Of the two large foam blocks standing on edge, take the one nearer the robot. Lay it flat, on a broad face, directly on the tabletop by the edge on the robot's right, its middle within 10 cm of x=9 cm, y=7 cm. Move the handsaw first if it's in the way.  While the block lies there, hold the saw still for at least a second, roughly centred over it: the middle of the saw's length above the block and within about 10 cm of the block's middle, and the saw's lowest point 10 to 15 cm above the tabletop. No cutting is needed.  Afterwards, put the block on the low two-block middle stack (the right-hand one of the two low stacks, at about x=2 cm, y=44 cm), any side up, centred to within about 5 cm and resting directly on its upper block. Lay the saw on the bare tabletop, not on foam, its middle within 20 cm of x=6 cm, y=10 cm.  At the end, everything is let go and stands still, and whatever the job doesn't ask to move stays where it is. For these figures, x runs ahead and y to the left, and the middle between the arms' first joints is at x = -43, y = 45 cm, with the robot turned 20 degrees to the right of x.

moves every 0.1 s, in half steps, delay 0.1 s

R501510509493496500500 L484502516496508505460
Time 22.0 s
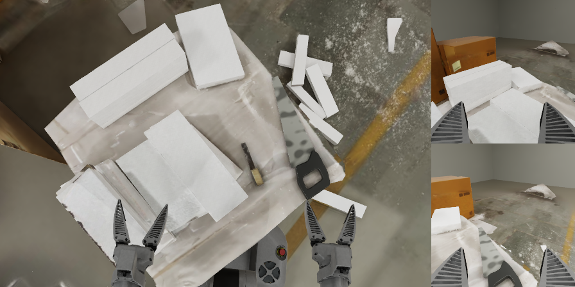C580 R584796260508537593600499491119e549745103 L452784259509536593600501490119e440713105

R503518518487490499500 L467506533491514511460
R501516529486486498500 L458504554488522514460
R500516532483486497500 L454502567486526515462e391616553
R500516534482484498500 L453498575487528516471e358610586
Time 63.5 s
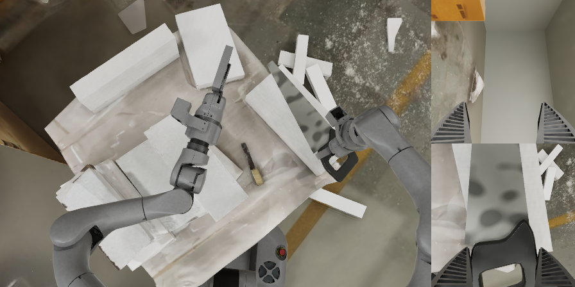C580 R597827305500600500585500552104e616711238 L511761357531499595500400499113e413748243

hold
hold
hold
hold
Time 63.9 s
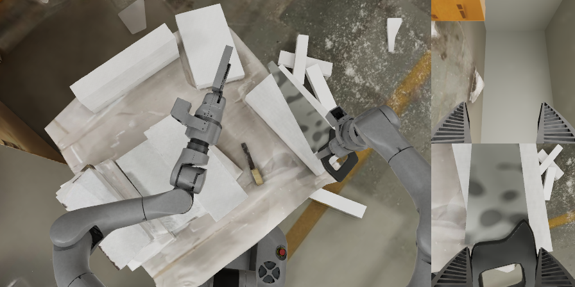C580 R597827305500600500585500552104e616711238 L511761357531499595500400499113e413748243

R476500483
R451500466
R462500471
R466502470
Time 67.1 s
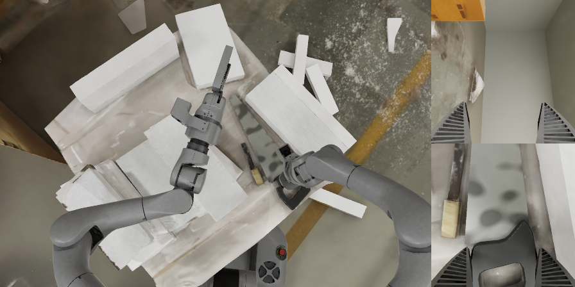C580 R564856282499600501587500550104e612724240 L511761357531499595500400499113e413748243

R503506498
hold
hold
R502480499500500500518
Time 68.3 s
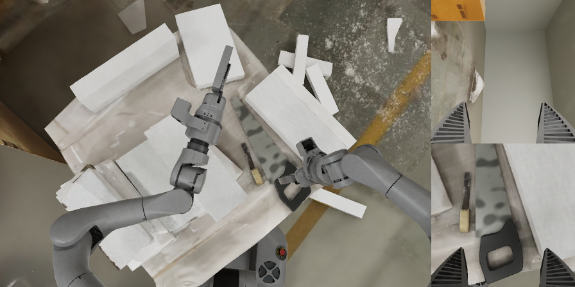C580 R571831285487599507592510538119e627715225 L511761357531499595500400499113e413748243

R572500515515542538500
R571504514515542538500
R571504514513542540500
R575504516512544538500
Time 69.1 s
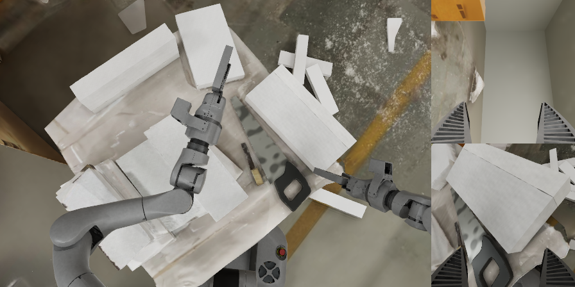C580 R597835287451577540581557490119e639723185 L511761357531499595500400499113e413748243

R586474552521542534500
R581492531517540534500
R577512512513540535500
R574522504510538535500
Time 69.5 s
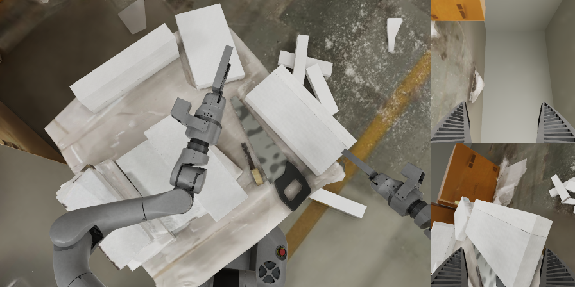C580 R614828298449554567557580479119e638724183 L511761357531499595500400499113e413748243

R569526500509538533500
R554552501509536533500
R541574503508536536500
R505610494502526528500
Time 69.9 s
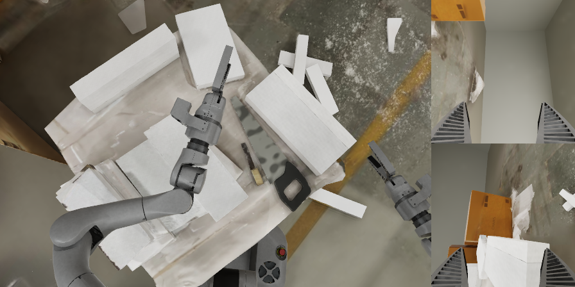C580 R629829305460532586526594477119e637732189 L511761357531499595500400499113e413748243

R476630490499518520500
R469612490499512516500e451616500
R470594482496508512500e452604480
R488566472493504505500
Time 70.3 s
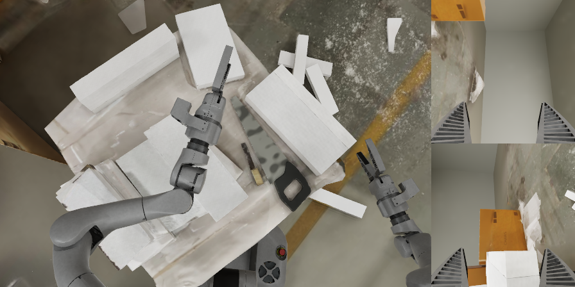C580 R627845309469522593509598480119e629752195 L511761357531499595500400499113e413748243

R490540473494500502500
R497510492
R498504497
hold
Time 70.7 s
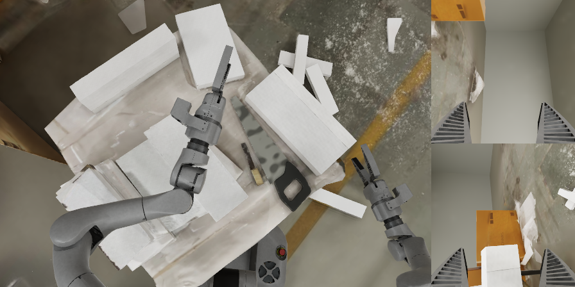C580 R626852306470524592508597477119e626758193 L511761357531499595500400499113e413748243

hold
hold
hold
R487504516500498500489
R476506532500498500489
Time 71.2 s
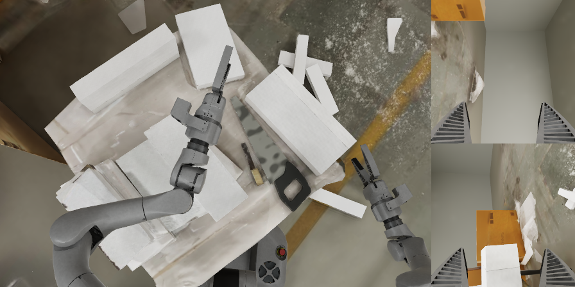C580 R626852306470524592508597477116e626759193 L511761357531499595500400499113e413748243

R481506521500500500495
R482504520e494512492
R481504526e491516491
R486520505
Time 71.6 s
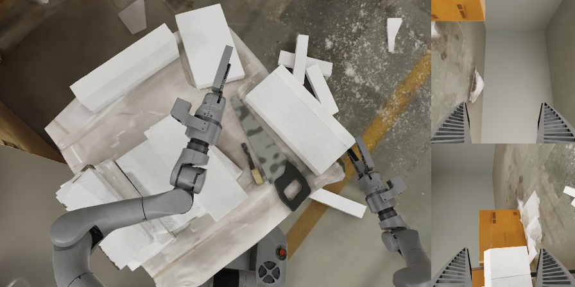C580 R621851313469522593507598479107e624761195 L511761357531499595500400499113e413748243

R490516503
R489508508
R490506510
R493504510e490516490
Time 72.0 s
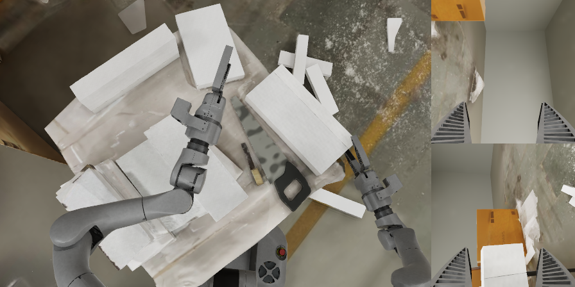C580 R619853314469523592507597478107e623763194 L511761357531499595500400499113e413748243

R494502512e488520486
R498522487
R493518490
R492508503
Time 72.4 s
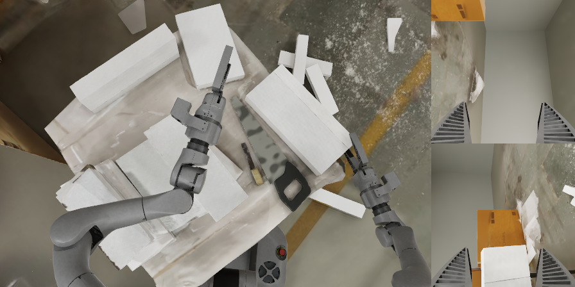C580 R618853316470523592507597478107e621765193 L511761357531499595500400499113e413748243

R492506506
R496504505
Re494510495
Re495508493
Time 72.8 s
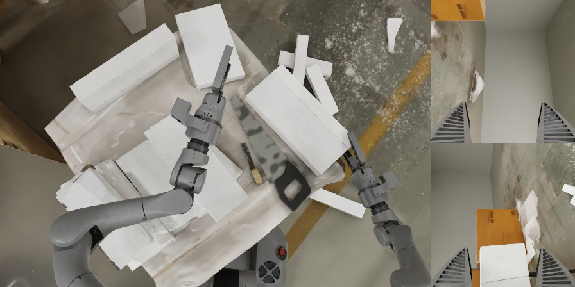C580 R617853318470523592507597478107e621766193 L511761357531499595500400499113e413748243

R500514486
R500508493
R499506496
hold
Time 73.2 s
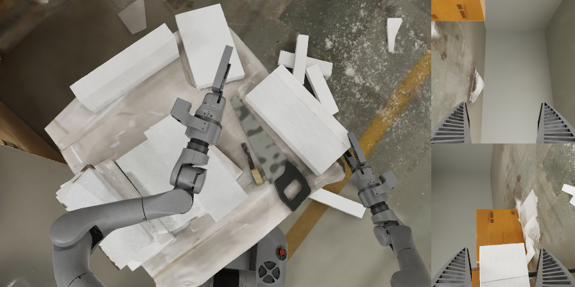C580 R617854317469524592507597477107e620767193 L511761357531499595500400499113e413748243

R501500502499498498460
R501500502499498498460
R500498503500500500460
R498498501500500500460
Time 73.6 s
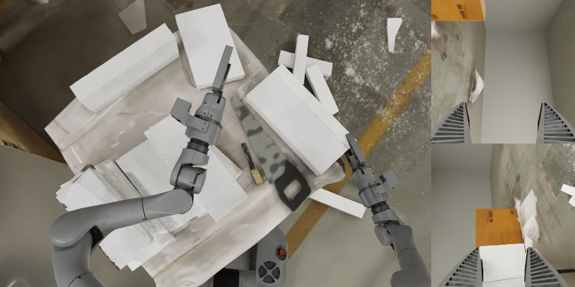C580 R617855317469524592508597477069e620767193 L511761357531499595500400499113e413748243

R500498500500500500460
R503500500500500500460
R500500500
hold
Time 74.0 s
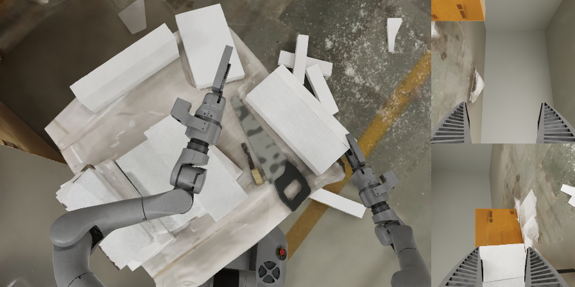C580 R617855317469525592508597477069e620767193 L511761357531499595500400499113e413748243

hold
hold
hold
R503472500
R504444502
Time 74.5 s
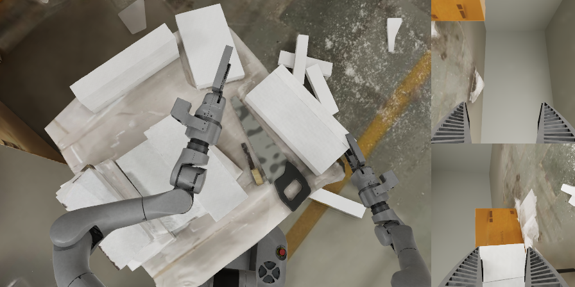C580 R616854317469525592508597477069e622765192 L511761357531499595500400499113e413748243

R502412503
R496394505
R475392506e545428446
R453398506e532438448
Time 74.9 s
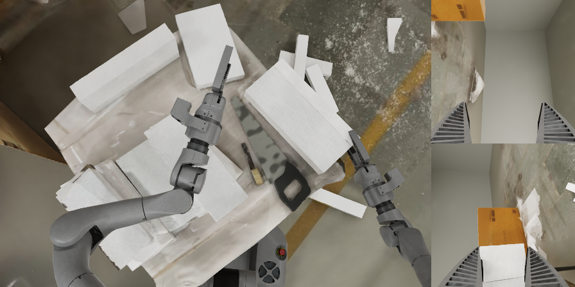C580 R614836318469524592508597477069e632751185 L511761357531499595500400499113e413748243

R436428482
R434424486
R439434487
R442456484506498501490
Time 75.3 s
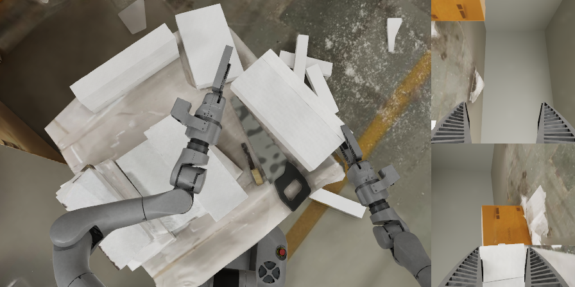C580 R601819317469524592508597477069e637740177 L511761357531499595500400499113e413748243

R467480484497498500490
R465484478494498499490e493520441
R476486480492500499490e493522441
R452522439486498500490e493514431
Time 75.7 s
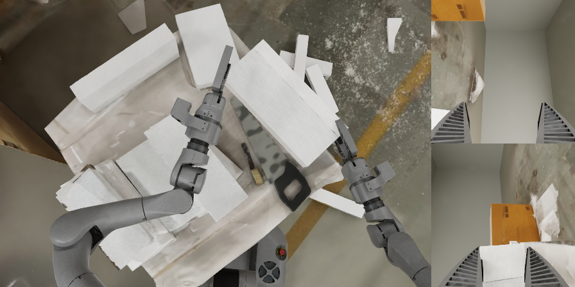C580 R595809320468518593508598484069e637739175 L511761357531499595500400499113e413748243

R429542410483498500490e492506430
R415540404486496500490e493500434
R429544413486496500490e493500446
R433548415487496502490e493500456
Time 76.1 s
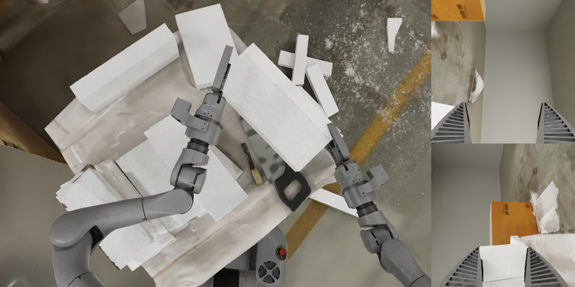C580 R586806315467519592509598483069e636741168 L511761357531499595500400499113e413748243

R435554419487498502490
R437526439494498502490
R461508466
R462508468498498501490e486524466
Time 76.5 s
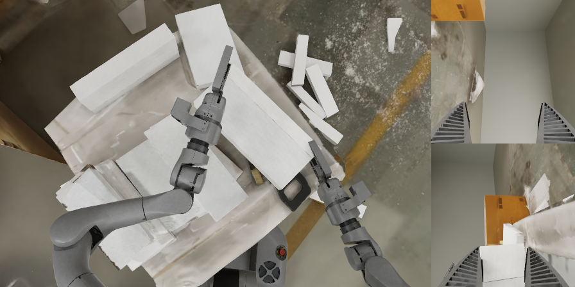C580 R574812302465524591509597478068e635741162 L511761357531499595500400499113e413748243

R448506458500496500490e481532452
R441522441
R462514463
R461506469497498502490
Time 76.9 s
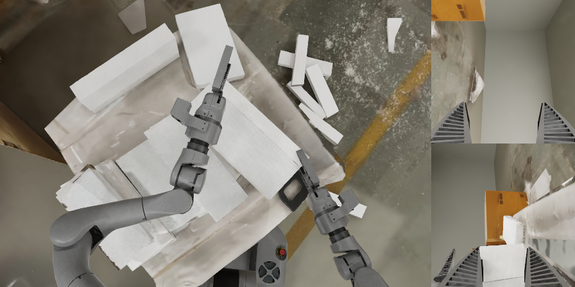C580 R565812296463523590510597479068e632746155 L511761357531499595500400499113e413748243

R449504460e470534448
R439506452498496501490e459544436
R462512463
R460508467
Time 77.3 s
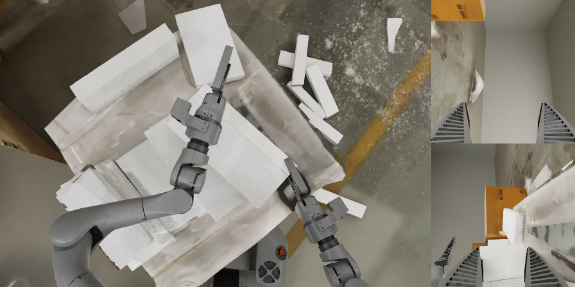C580 R556811289461523589510597479068e628751148 L511761357531499595500400499113e413748243

R447504459498498501490
R440500457e469522460
R464498477e475520469
R463504472498498501490
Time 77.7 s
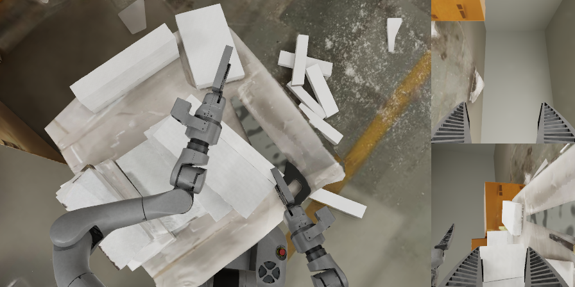C580 R546812282460524588511597479068e624754143 L511761357531499595500400499113e413748243

R449506460
R448502461
R467498477500500503490
R479512488
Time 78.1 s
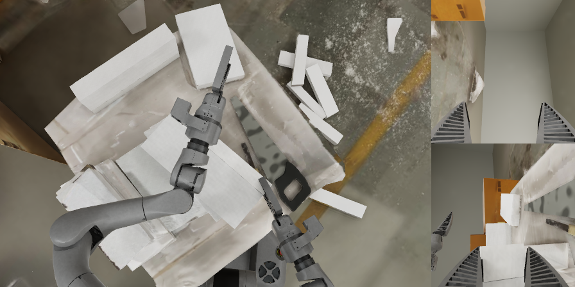C580 R537813275458524588511597478068e620757138 L511761357531499595500400499113e413748243

R483526490
R487526492500498500490
R488518494
R489514495e482512488
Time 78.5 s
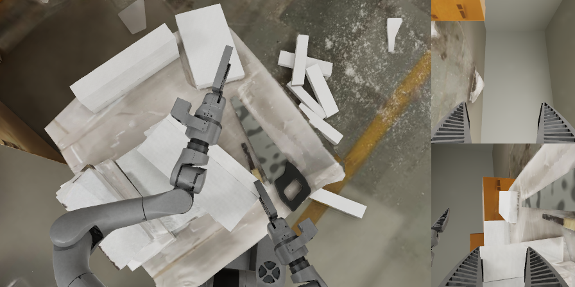C580 R534817273458524587511597478068e617759137 L511761357531499595500400499113e413748243

R493512497e482512488
R498516497
R499518496
R498514497
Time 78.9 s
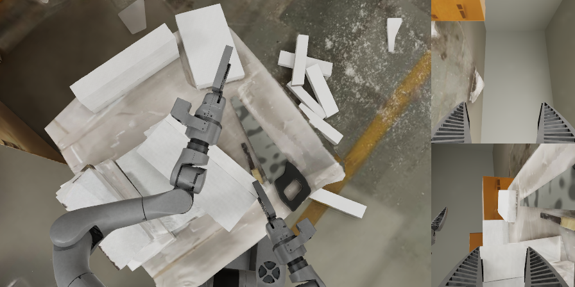C580 R533819273458524587511597479068e615761136 L511761357531499595500400499113e413748243

R496512498
R496512498
R496510498
R496504498
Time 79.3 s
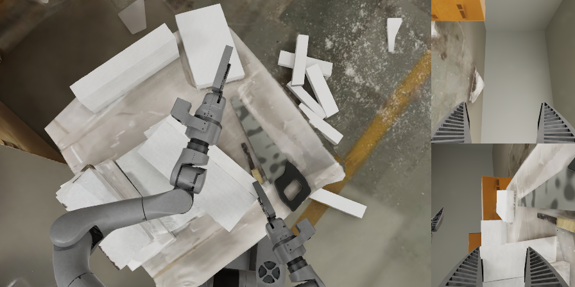C580 R533822273458524587511597478068e614762135 L511761357531499595500400499113e413748243

R495502496
R495500496
R495502496
R496502498
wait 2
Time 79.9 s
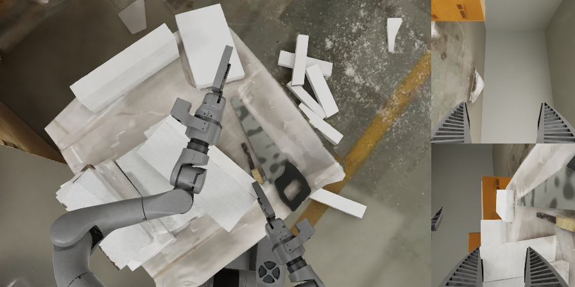C580 R533822273458524587511597478068e614762135 L511761357531499595500400499113e413748243

hold
R499500498500500500540
R500500500500500500540
R500500500500500500540
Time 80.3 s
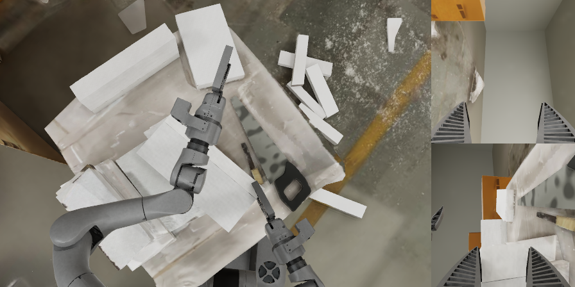C580 R533822273457524587511597479087e614762135 L511761357531499595500400499113e413748243

R500500500500500500521
R500500500500500500512
R500500500500500500505
hold
